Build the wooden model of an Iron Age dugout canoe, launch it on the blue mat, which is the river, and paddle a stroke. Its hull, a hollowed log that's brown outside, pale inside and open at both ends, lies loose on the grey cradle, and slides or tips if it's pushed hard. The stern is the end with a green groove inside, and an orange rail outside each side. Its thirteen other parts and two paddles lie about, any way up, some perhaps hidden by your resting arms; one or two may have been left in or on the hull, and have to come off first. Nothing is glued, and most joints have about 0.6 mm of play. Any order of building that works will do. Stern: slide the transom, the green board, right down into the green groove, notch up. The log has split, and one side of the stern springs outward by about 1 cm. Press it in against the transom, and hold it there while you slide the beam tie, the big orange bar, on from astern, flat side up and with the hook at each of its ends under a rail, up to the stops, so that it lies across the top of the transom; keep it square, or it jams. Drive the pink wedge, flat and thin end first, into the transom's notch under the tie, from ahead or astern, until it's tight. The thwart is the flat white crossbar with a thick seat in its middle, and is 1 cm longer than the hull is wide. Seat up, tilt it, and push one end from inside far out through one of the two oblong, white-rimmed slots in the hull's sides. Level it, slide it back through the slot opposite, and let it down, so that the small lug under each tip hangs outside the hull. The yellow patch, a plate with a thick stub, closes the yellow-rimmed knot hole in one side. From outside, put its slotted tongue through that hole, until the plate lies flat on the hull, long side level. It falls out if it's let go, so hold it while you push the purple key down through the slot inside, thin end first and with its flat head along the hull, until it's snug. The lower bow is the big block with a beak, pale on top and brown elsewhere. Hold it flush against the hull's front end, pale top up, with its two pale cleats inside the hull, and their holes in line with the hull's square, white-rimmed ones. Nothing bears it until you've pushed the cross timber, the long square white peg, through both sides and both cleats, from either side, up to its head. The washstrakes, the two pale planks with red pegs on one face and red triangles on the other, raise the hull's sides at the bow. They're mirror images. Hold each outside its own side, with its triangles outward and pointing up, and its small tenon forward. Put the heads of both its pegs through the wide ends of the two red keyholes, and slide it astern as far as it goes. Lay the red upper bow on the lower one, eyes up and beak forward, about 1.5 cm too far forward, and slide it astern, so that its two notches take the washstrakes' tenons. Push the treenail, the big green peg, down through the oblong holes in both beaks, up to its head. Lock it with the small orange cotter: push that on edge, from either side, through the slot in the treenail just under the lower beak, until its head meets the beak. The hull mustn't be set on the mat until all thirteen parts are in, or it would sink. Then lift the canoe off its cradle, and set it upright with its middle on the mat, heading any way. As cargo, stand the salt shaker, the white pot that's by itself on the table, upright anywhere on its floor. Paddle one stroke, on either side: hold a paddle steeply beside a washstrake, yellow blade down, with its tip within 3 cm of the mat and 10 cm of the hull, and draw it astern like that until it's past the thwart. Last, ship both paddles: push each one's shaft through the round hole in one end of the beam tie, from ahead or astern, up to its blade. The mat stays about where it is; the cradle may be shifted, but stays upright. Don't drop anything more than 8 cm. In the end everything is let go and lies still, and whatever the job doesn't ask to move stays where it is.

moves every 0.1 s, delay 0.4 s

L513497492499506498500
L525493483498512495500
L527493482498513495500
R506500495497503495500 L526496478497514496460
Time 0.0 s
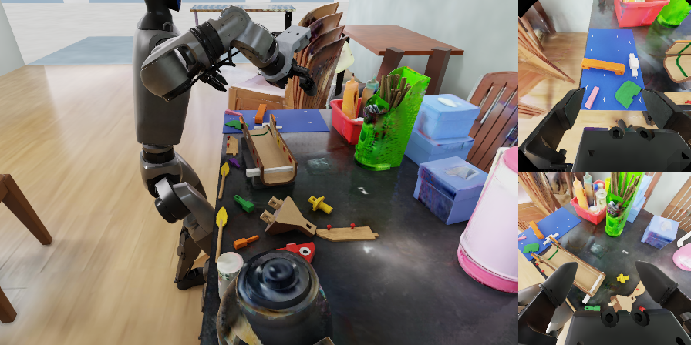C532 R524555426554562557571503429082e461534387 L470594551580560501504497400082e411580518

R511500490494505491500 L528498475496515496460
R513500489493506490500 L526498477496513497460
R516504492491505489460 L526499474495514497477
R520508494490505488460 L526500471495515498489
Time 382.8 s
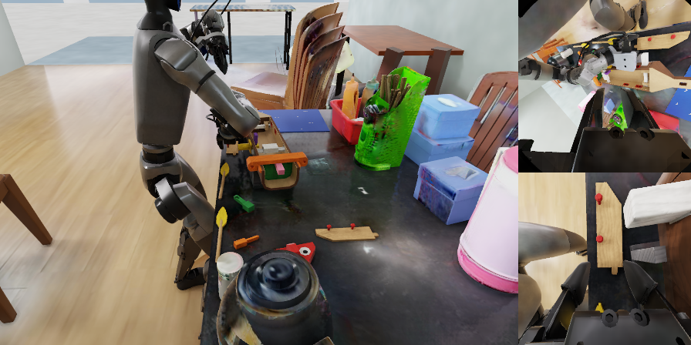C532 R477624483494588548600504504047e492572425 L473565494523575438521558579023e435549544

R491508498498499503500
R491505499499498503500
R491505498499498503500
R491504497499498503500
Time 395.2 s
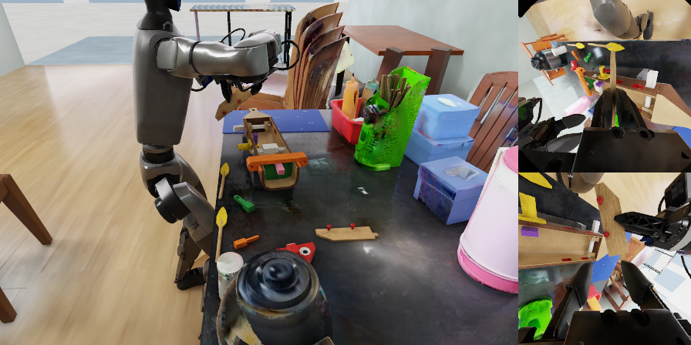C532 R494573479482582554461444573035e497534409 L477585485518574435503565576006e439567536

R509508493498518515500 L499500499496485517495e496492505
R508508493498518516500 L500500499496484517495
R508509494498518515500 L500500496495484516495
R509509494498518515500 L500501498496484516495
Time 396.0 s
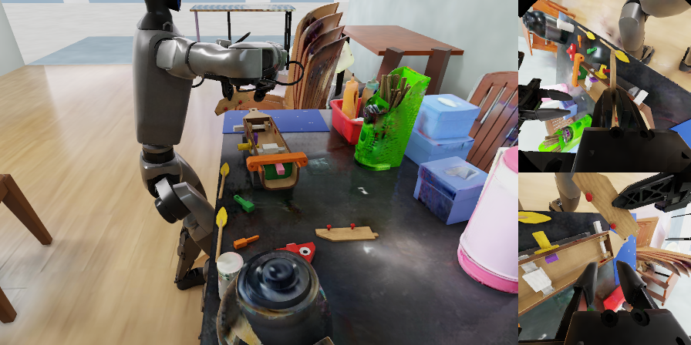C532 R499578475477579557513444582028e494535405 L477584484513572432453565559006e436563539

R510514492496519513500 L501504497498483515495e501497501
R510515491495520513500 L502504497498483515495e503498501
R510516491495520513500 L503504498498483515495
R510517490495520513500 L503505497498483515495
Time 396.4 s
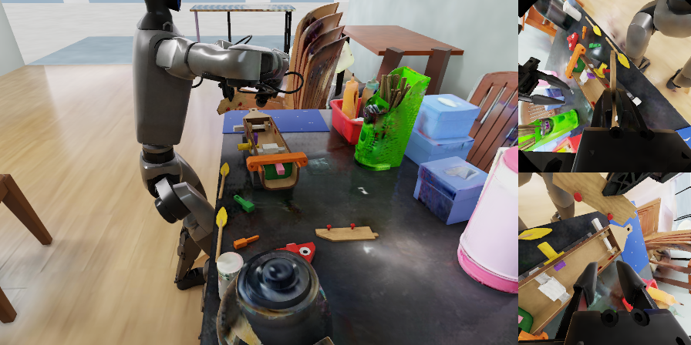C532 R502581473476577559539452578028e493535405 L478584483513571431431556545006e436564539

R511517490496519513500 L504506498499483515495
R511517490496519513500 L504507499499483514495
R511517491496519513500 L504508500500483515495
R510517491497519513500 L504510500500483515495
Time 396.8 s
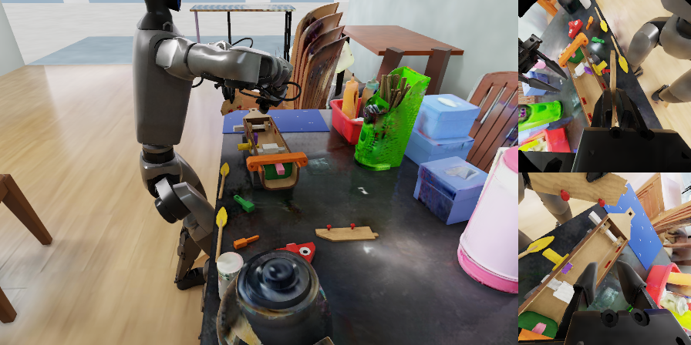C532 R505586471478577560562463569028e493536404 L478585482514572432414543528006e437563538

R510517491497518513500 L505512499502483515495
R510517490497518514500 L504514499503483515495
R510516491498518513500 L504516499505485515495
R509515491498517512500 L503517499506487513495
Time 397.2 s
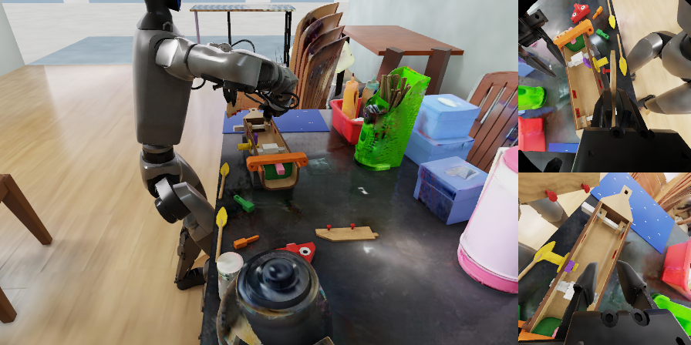C532 R509591468480577561581477555028e493538404 L480587482514574434404527510006e439565537

R506512493498513509500 L503515500506490510495
R505509494499509507500 L503513501507492507495
R503508495499507505500 L505511502507494504495
R503507495499507505500 L505510501507495503495
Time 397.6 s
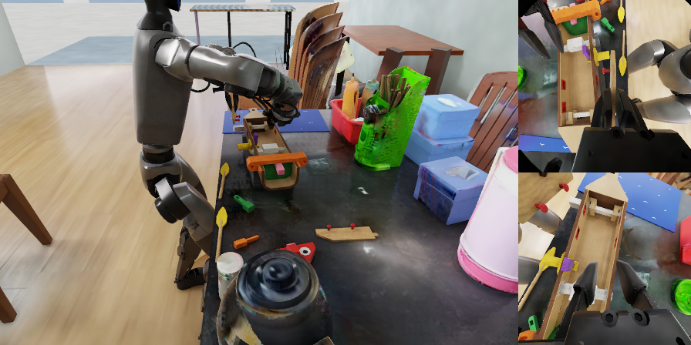C532 R512597465482576563593492537028e494540405 L481592481512578438401509493006e444566535

R503507496499506505500 L505510501506496503495
R502507496499506505500 L505509501506496502495
R502507496499506504500 L505509501506496502495
R501505496499504503500 L504505501504497500495
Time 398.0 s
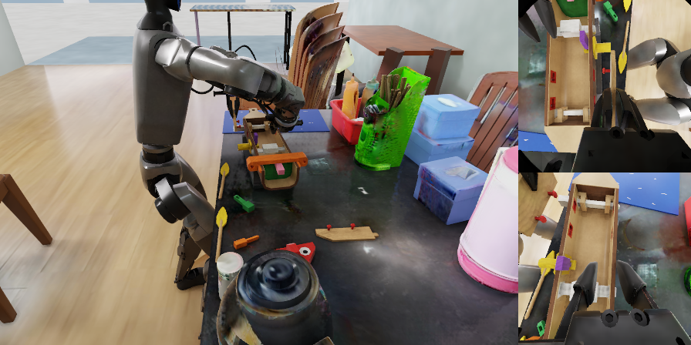C532 R514599464483575564596499527028e494541405 L481595480509582444401501486006e448567532

R501503498 L504503501503498499495
R500502498 L504500502
R499502498 L503499501
R499501498 L503499500
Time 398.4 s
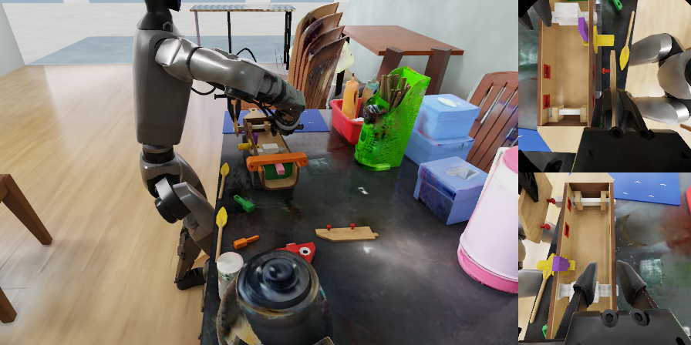C532 R515601463484575565598505519028e494542405 L482599480507587450402497481006e451567530

R499501498 L503499500
R499502498 L504499500
R499502498 L504499500
R499501498 L504499500
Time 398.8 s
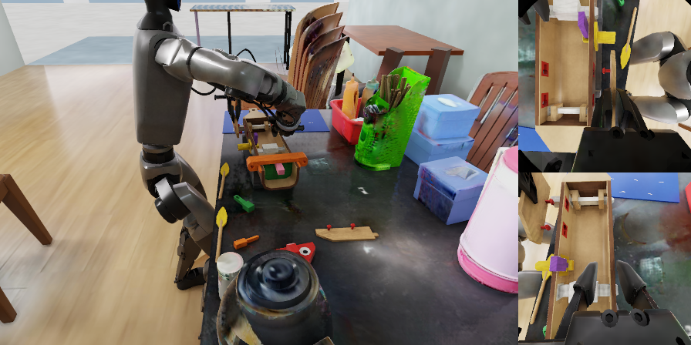C532 R515601463484575565598505518028e494542405 L482600480507587452402497480006e452567530

L504498500
R499501499 L504498500
R500501498 L503498500
R500501498 L503499500
R500501498 L503499500
R499501499 L503499500
L503499500
L504499500
R500501498 L503499500
R500501498 L503499500
L503499500
L503499500
L503499500
L503499500
L502499500
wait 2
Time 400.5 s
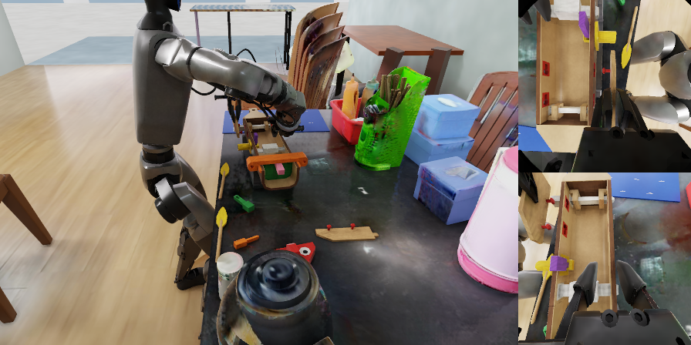C532 R515602463484575565598505518028e494542405 L482600480508588452402498480006e452567530

hold
R502502504501500498500 L503501501
R504504508501500497500 L504502503502501500495
R506505511501500496500 L506503503
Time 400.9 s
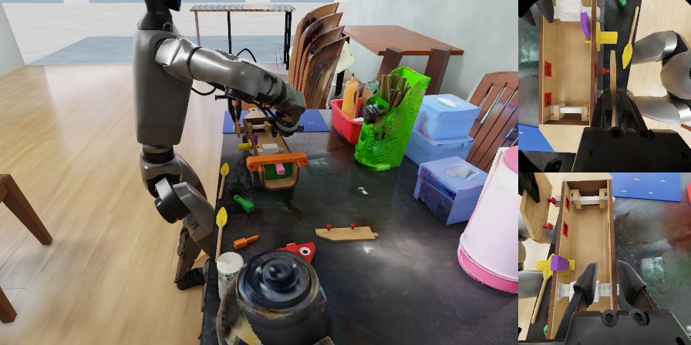C532 R515602462484575565598506518028e494542405 L482599480508588452402499480006e452567530

R506505512502500496500 L505504503503501501495
R504507511501500497500 L503504502
R502507510 L501502501
R500507509
R500507506
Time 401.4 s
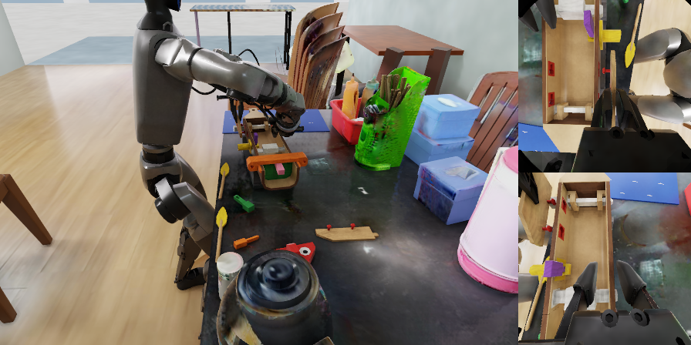C532 R516603465486574566598504518028e495544406 L484600481509588454402499480006e453567530

R500507506
R499507506
R499505505
R499504504
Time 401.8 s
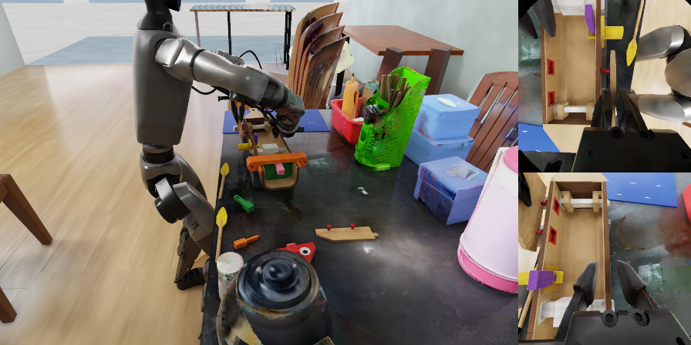C532 R517605468487573567598502517028e496546408 L485601482508589455402499481006e453566530

R500503503
R500502503
R500502502
hold
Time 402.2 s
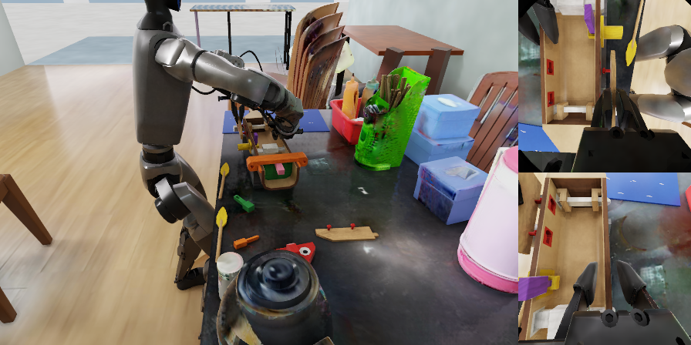C532 R516607469487574567599502517028e497547409 L484601482508589455402499481006e453566530

hold
R499500501500499500473
R499500501500499500473
R499500501500499500486
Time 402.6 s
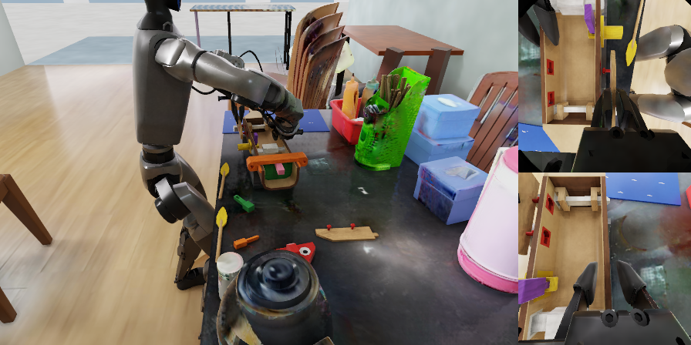C532 R517608470487574566599502517028e497548410 L484601482508589455402499481006e453566530

R501500501500500499493
R501500501500501499493
R501500501500501499493
hold
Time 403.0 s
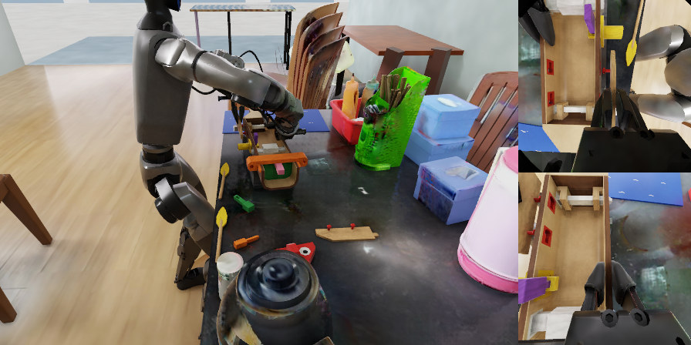C532 R516608470486574566598502518009e497548410 L485601482508589455402499481006e453566530

hold
hold
hold
hold
hold
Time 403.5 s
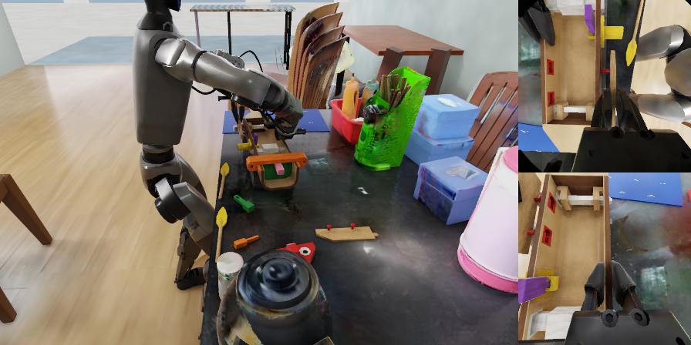C532 R516608470487574566598502518009e497548410 L485601482508589455402499481006e453566530

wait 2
L502499501
L503498501500500502495
L504498501
L503499501
L502500499
L502500498
L503499499500500499495
L504499500
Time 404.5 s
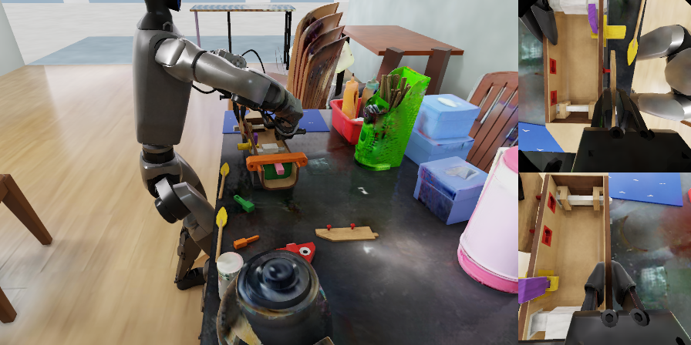C532 R516608470487574566598501518009e497548410 L486600482507589455402498481006e454566530

L503500502
L503500502
L503499502
L503500502
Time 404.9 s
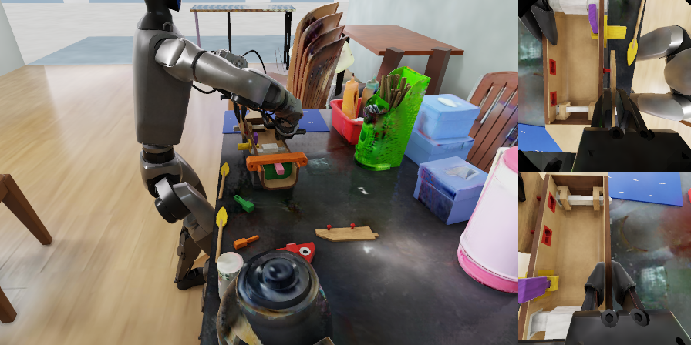C532 R516608470487574566598501518009e497548410 L486601482506589455402497481006e455565529

L503500501
L503500500
L503500499
L503501499
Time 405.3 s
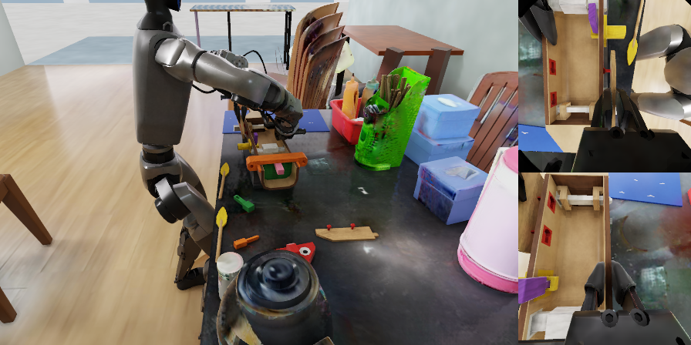C532 R516608470487574566598501518009e497548410 L486601482505589455402497482006e455565530

L504499500500499498495
L505496502
L505497502500499498495
L506498502501499497495
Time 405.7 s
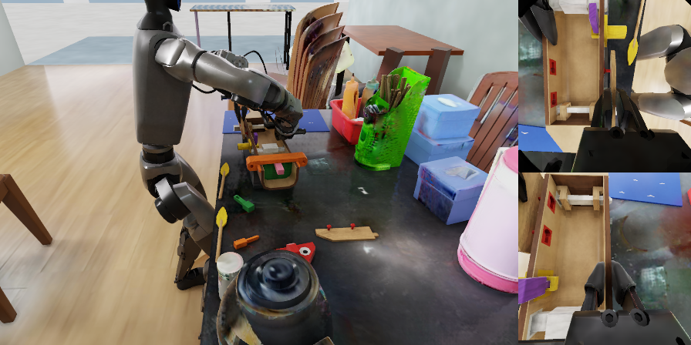C532 R516608470487574566598501518009e497548410 L486601482505589455402497482006e455565530

L506499502501499497495
L507499502501498497495
L507499503500498497495
L506498503
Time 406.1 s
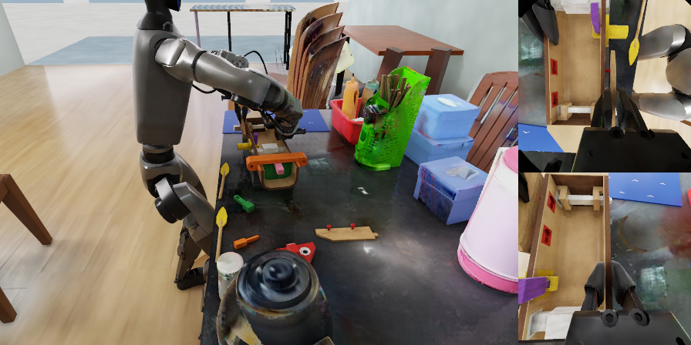C532 R516608470487574566598501518009e497548410 L487601482506589455402497481006e455565529

L508498503
L510497503
L509498503
L506498502
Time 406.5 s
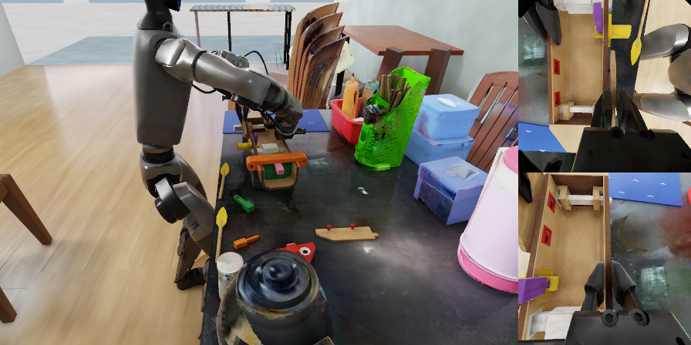C532 R516608470487574566598501518009e497548410 L488601482507589456402499481006e455565529

L506498501
L504498500500499499495
L502499500
L502499500
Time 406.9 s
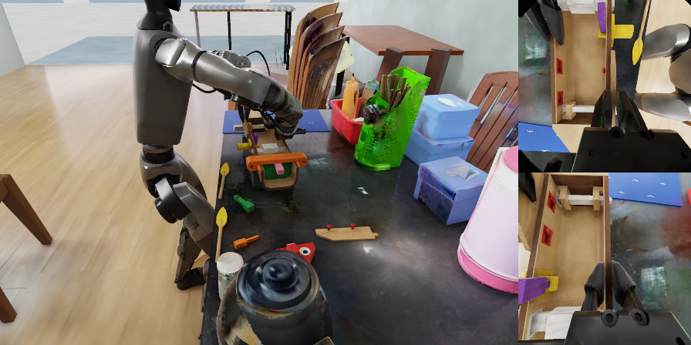C532 R516608470487574566598501518009e497548410 L489601483507589455402498481006e455565529

L502499500
L502499500
L502499500
L502499500
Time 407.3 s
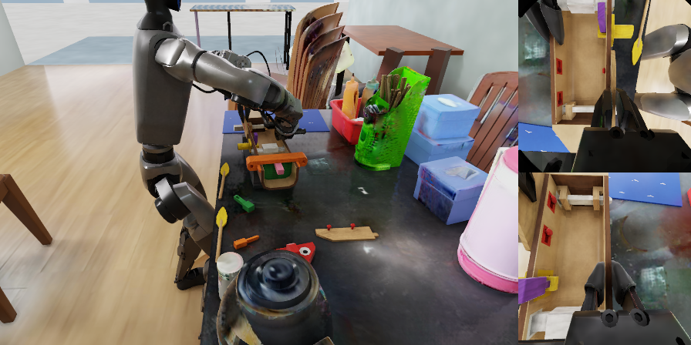C532 R516608470487574566598501518009e497548410 L489601483506589455402498481006e455565529

L502499500
L502499500
L502499500
L502499500
L502499500
L502500500
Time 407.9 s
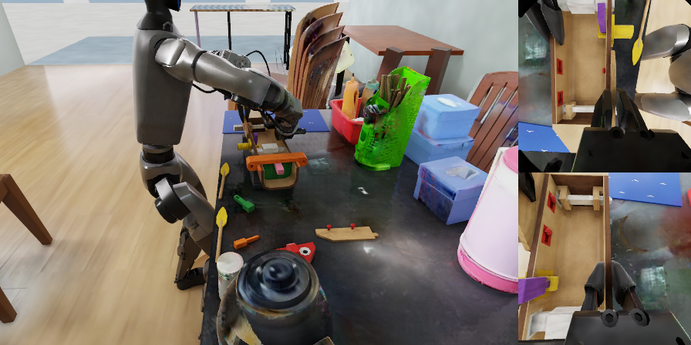C532 R516608470487574566598501518009e497548410 L489601483507589455402498481006e455565529

L502500500
L502500500
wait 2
L500499499
L497499497499501498495
L497499496
L498499495
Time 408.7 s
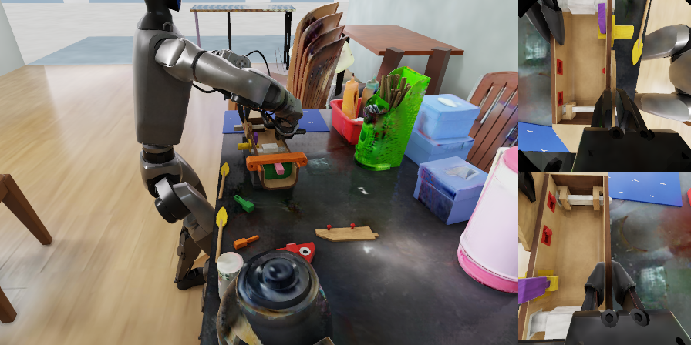C532 R516608470487574566598501518009e497548410 L489601483507589455402498481006e455565529

L498499496
L498500496
L499500497
L499500496
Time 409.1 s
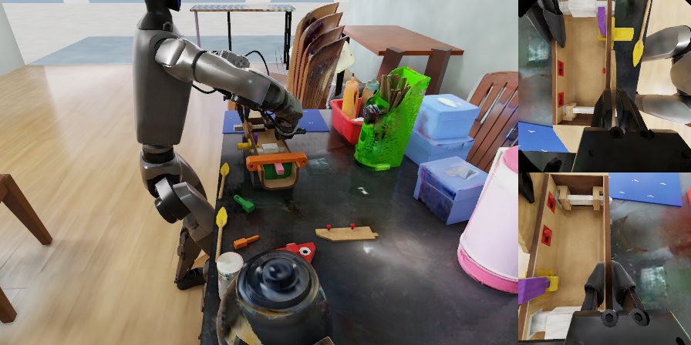C532 R516608470487574566598501518009e497548410 L489601482509589455402500480006e455565529

L499501496
L499501497
L499501497
L499501497
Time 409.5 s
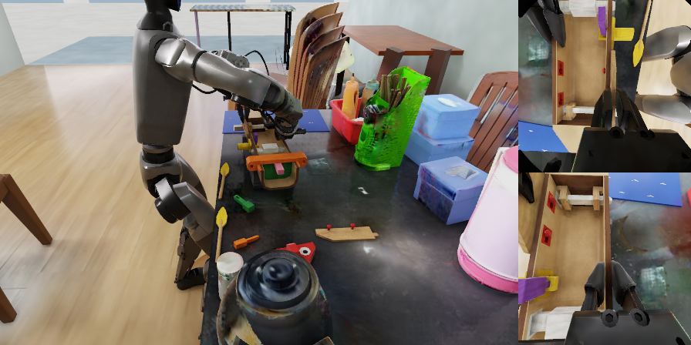C532 R516608470487574566598501518009e497548410 L489601482509589455402500480006e455565529

L499501497
L499501498
L499501498
L498501499
